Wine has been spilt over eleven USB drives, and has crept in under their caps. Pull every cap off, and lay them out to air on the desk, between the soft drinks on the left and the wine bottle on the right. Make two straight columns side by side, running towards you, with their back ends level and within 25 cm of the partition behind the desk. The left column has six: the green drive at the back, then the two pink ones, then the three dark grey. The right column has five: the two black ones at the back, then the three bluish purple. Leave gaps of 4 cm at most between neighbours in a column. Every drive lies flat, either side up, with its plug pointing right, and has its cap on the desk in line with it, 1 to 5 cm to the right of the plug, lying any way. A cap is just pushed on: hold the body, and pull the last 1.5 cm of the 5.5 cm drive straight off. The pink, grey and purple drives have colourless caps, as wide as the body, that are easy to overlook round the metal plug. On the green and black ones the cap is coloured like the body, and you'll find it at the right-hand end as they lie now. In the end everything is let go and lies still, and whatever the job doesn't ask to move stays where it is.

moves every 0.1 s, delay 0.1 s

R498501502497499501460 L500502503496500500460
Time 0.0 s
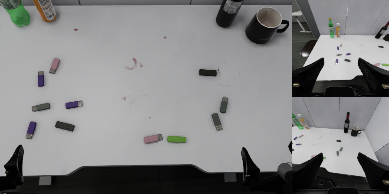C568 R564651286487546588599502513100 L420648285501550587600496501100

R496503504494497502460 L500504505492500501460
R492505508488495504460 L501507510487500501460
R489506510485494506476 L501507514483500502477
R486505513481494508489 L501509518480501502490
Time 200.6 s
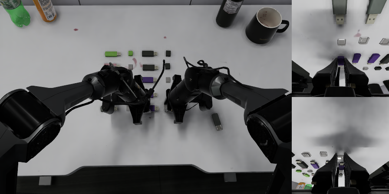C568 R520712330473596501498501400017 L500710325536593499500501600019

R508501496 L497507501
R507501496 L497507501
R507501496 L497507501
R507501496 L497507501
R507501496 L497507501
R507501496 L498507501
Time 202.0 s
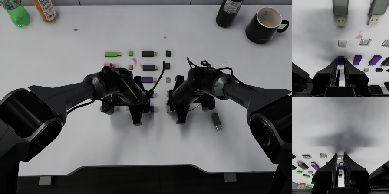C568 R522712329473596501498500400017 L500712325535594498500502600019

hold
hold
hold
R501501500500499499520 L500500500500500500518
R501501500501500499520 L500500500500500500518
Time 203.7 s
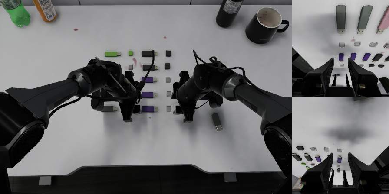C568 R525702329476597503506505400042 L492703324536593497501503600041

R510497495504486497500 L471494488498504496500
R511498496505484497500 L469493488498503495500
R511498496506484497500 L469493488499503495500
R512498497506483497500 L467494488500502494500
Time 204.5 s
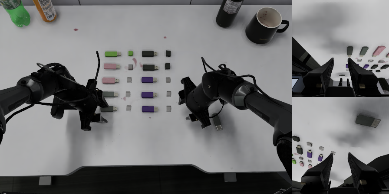C568 R531701325481598505539513409042 L467702317543590493504506600041

R510498499507484497500 L473495490502498493500
R512498499507482496500 L478495491502498494500
R513498498508479496500 L481494493502497494500
R515499497508476495500 L488494495502498496500
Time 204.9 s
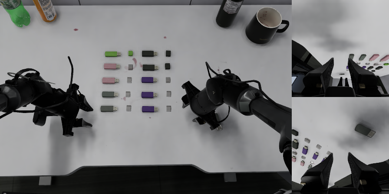C568 R535701323483598508556516419042 L457703314548588496501504600041

R516499496509475495500 L496494497501499497500
R516498496509475494500 L502494499
R516498496509475494500 L503495499
R516498497509475494500 L503495499
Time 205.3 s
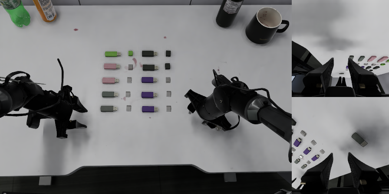C568 R540701320486598512577518439042 L454702313549587498499503600041

R516498497508475494500 L503495499
R516498497508475493500 L503495499
R516498497508475493500 L503495498
R516499496508475493500 L503495498
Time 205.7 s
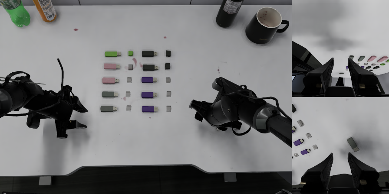C568 R544701317489598515591516463042 L454702313549587498499503600041

R516498497508475493500 L503496499
R516498497508475493500 L502496499
R517498497508475493500 L502496499
R516499497508476492500 L502497499
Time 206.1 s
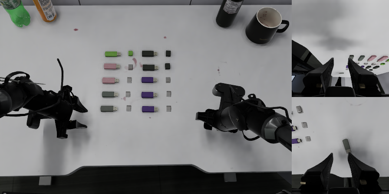C568 R550701314491598520599511490042 L454702313550587498499503600041

R515500497508476492500 L502497499
R512503499507481494500 L502497499
R509506500505485495500 L502497499
R505505502504490497500 L502497499
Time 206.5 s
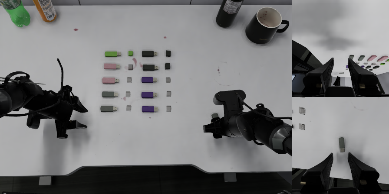C568 R554702312493597524599503514042 L455702313550587498499503600041

R503505503503495499500 L502497500
R501506504502497500500 L501498500
R500508504
R500509503
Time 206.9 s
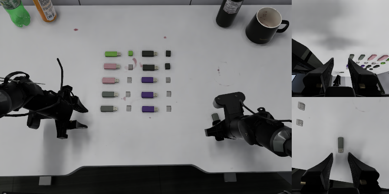C568 R555704312493596526598502520042 L455701313551586498499503600041

R500509502
R500506502
R500503502
R500502503
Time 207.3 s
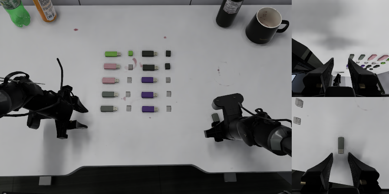C568 R555706312493596526598501521042 L455701313551586498499503600041

R500502502
R500502502
R500501502
R500501502
R500502502
R500501502
R500501502
R500501502
R500501502
R500501502
R500507502
R500510503
R500511503
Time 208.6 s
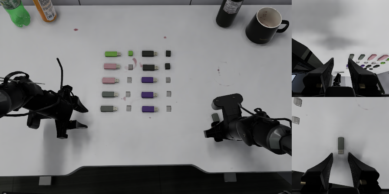C568 R555707312493596526598501522042 L455701313551586498499503600041

R501510501
R501509500
R500508500
R500507500
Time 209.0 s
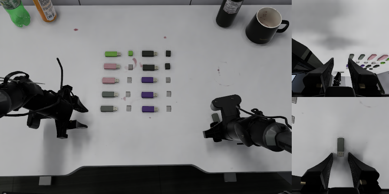C568 R555710312493596526598501522042 L455701313551586498499503600041

R500505500500500500491
R500504500500500500491
R500501499499500500487
R501499498499501499491
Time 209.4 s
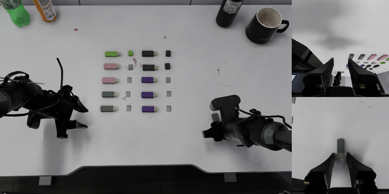C568 R555711313493596527598501522032 L455701313551586498499503600041

R501499497498501499480
R501500497498501500484
R501500497499500499492
R500499498499500499492
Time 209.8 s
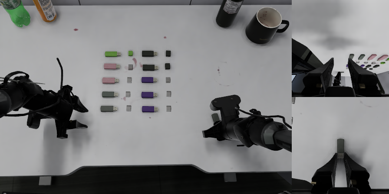C568 R555711313493596527598502521018 L455701313551586498499503600041

R501500498499500499492
R501500497
R501499498
R501500497
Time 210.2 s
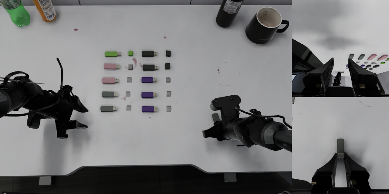C568 R555711313493596527598501521018 L455701313551586498499503600041

R501500497
R500500497
R500500497
R501500497
R501500497
R501500497
R500500497
R500500497
R500500497
R501500497
R501487498
R501474498
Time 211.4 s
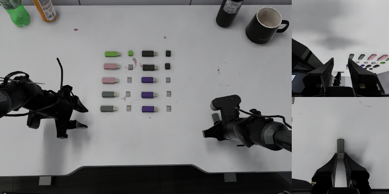C568 R555711313493596527598501521018 L455701313551586498499503600041

R495469499499496499490
R487469501499493500490
R477477503499487500490
R470485504498483500490
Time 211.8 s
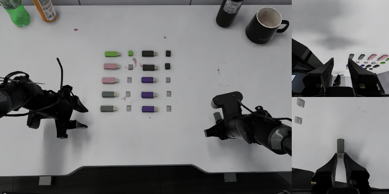C568 R554704312494597524597500525018 L455701313551586498499503600041

R463491504498479499490
R459494503498477499490
R456496503497476498490
R455497502497475499490
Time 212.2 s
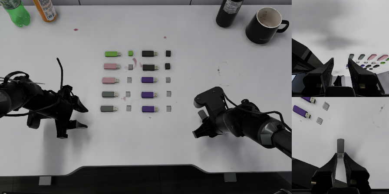C568 R543701312490597521588499547018 L455701313551586498499503600041

R454497502498476499490
R453498502498476499490
R466498502499483500490
R466497501499484500490
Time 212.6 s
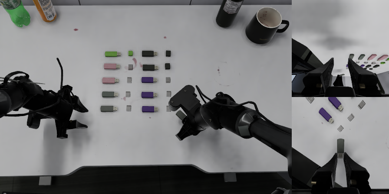C568 R529701313487598515573499569018 L455701313551586498499503600041

R462497501498482500490
R466497501499484500490
R463497501499483501490
R460497501499482501490
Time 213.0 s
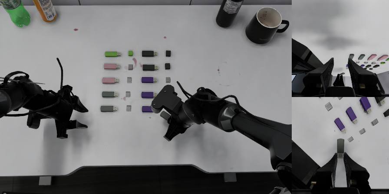C568 R519701313485598511559500580018 L455701313551586498499503600041

R463497501499484501490
R461497500499484502490
R458497500499483502490
R461497500500484502490
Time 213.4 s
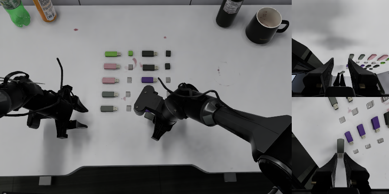C568 R507701314483598508544501590018 L455701313551586498499503600041

R459496500500483503490
R457496500500482503490
R459496500500483503490
R457497499500483504490
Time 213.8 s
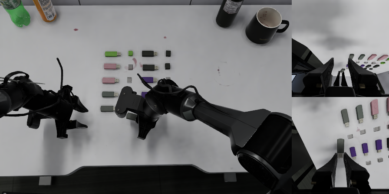C568 R495701314480598505526501596018 L455701313551586498499503600041

R455499499500483504490
R461499499500485504490
R466504498500487504490
R470509498500488503490
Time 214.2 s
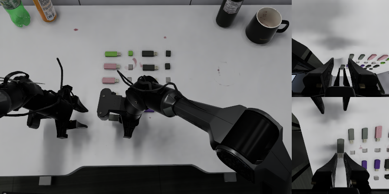C568 R483702315476597501510501600018 L455701313551586498499503600041

R478514498500492503490 L510510500
R486515497500495502490 L518518500
R491512499501498502490 L522523500
R492509500 L519523499
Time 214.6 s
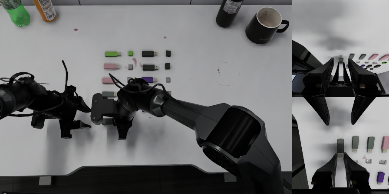C568 R478708314476597499502502600018 L458703313552586498499502600041

R494505499 L512517498
R495503498 L510514498
R496501497 L510512497
R496499497 L510512497
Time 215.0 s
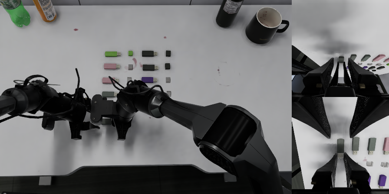C568 R478710314475597500502501600018 L463707314552586499499502600041

R496499498 L509511498
R496499498 L508510499
R496499497 L507509500
R496499498 L507509500
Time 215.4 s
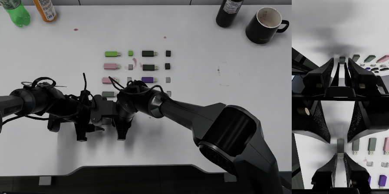C568 R478710314475597500502501600018 L466709313552586498499503600041

R496499498 L507508500
R496499498 L504507500
R496499498 L502506500
R496499498 L500505500
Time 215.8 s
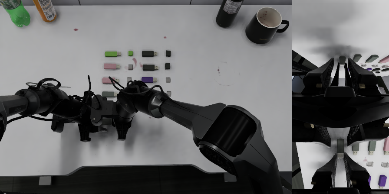C568 R478710314475597500501501600018 L468710313552586498499503600041

R496499498 L500505500
R497499498 L500505500
R498499499 L500505500
L500505499
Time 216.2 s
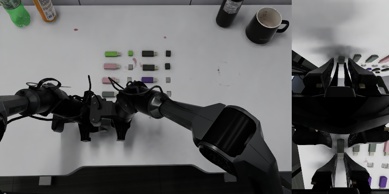C568 R477710314474597500501501600018 L469710313552586498499503600041

L499505499
L499504499
L499504499
L499503499
L499503499
L499503499
L499503499
L499503499
L500503499
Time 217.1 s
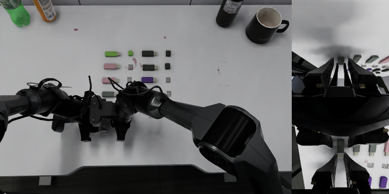C568 R477710314474597499501501600018 L468711313551586499499502600041

L500502499
hold
hold
hold
L500501499500500500467
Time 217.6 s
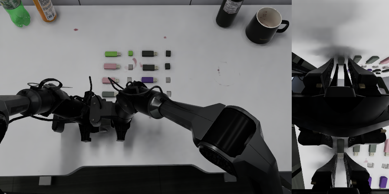C568 R477710314474597499501501600018 L468711313551586498499502600041

L500501500500500500467
L500501499500500500482
L500501499500500500491
L500501499500501500491
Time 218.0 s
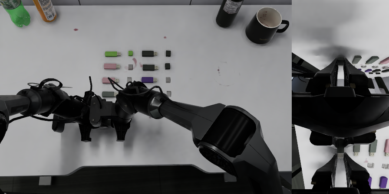C568 R477710314474597499501501600018 L468711313551586499499502600018

L500500499500500500491
R502500501
R505500500
R508500500
R511500500
R514499499
R517500500
R520501500 L498501500
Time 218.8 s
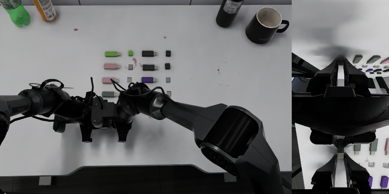C568 R478710313473596500501501600018 L469711313551586498500502600018

R523503500 L497501500
R523504500 L496501501
R524505501499500497490 L495502501
R526506502498500496490 L494503501
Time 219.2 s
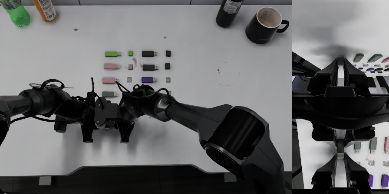C568 R478710313469595501501499600018 L470711312552585498501502600018

R526506502498500496490 L493503502
R527509502498500495490 L493505502
R528512502498500495490 L492508501
R527510502498500494490 L492506501
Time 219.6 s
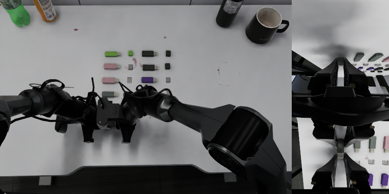C568 R479709313468595502501498600018 L471711312553585498500502600018

R526508501497500494490 L491504501
R526507501497500494490 L491504500
R526508501497500494490 L491504500
R526508501497500494490 L490504500
R525508501497500494490 L490504501
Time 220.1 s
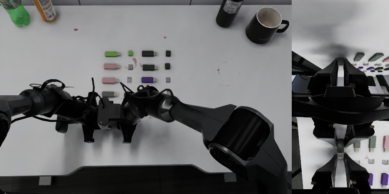C568 R480709313467594502501498600018 L471711312554584498500502600018

R525508501497500494490 L490504501
R525508501497500494490 L490504501
R525508501497500494490 L490504501
R525508501497500494490 L490504501
R525508501497500494490 L490504501
R525508501497500494490 L490504501
R525508501497500493490 L490504501
R525508501497501493490 L490504501
R525508501497501494490 L490504500
R500500500500500500490 L500500500500500500490
hold
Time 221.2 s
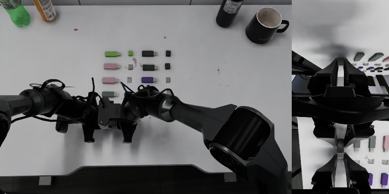C568 R480709313467594502501498600018 L472711312554584498500503600018

R503501500
R504501500 L498501501
R499502500498500496490 L494502501501500502490
R496503500497500494490 L491503502501500503490
R494503500497501493490 L491503501501500504490
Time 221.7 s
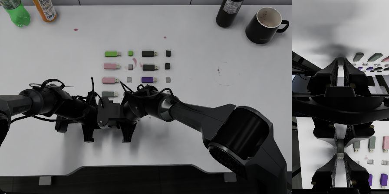C568 R479709313468595502500498600018 L471711313553585498499502600018

R495503499496501493490 L492503499501501504490
R498502499497501495490 L494502499
R501501499498501497490 L497501499
R503500498499501498520
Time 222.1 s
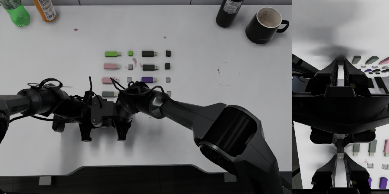C568 R477710314472596500500500600018 L468712313551586499499502600018

R503500499499501498520
R502500499499501498513
R503500499
R503500499
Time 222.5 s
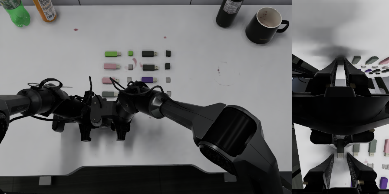C568 R476710314472596500501501600036 L468712314551586499499502600018

R503501499
R505503499
R507506499
R509508498
R510508497
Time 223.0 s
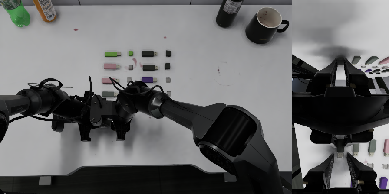C568 R477710314472596499501501600036 L468712314550587499500501600018

R508507498
R506505499
R505504499
R505504499
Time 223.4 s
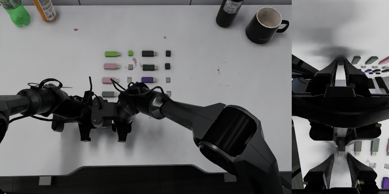C568 R477711313473596499501502600036 L468712314550587499499501600018

R505504499
R505504499
R505504499
R504503500
R503502500
R503502500
R503502500
R503502500
R503502500
R503502500
R503502500
R503502500
R502502500
R502502500
R502502500
R502500501499500499493
R502499502499500499493
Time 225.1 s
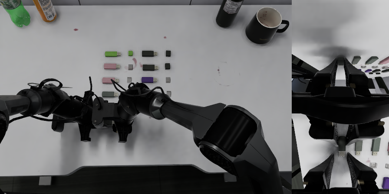C568 R478711313474596499501502600035 L468712314550587499499501600018

R502499502500500499476
R501499502500500499479
R500499501500499500491
R500499500499499500493
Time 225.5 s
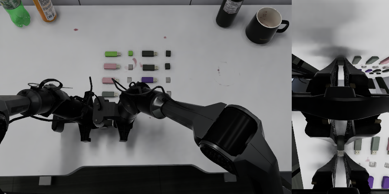C568 R478711314474597499501501600017 L468712313550587499500501600018

R500499500499500500493
R500499500499500500493
R502499500
R505500500
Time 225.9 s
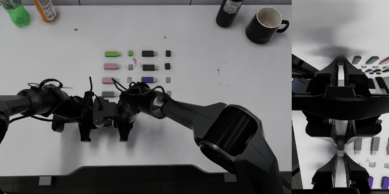C568 R478711314474597499500501600017 L468712313550587499500501600018

R508500500
R511500500
R514500500
R516499501
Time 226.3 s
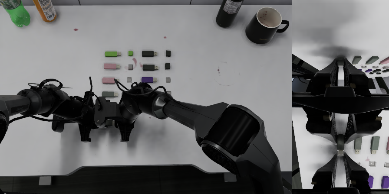C568 R480711314473596499500501600017 L468712313550587499500501600019

R517500500
R516500499
R511500499
R509501498 L499501500
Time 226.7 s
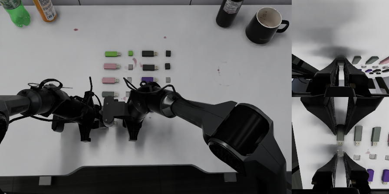C568 R485711314474597499500501600017 L468712313550587499500501600019

R509501498
R509501498 L499501499
R508503498 L499503499
R507504498499500499490 L499505499
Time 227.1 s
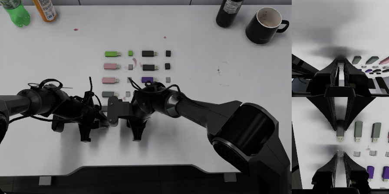C568 R488711314473596499500501600017 L468712313550587499500501600019

R505502498 L499503500
R504500497 L499501500
R504501497 L498501499
R503501497 L498501499
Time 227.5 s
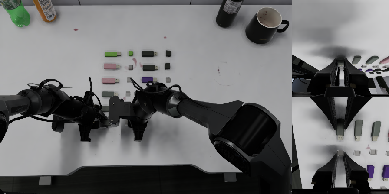C568 R488711314473596499500501600017 L468712313550586499500501600019

R503501498 L498501500
R503501498 L499501499
R503501497 L498501499
R503501498 L499501500
R503501498
R503501498
R503501497
R503501498
R502501498
R502501498
R502500498
R502501498
R502501498
R501500499
R502501498
R502501498
hold
R501501498
R502501498499500499521 L499501500500500500518
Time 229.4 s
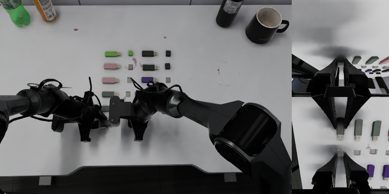C568 R489711314473596499500501600017 L468712313550586499500501600019

R501500499499501499521 L499501500500500500518
R501500499499500499514 L500501499500500500512
R499500498 L501501498
R499500498 L501501498
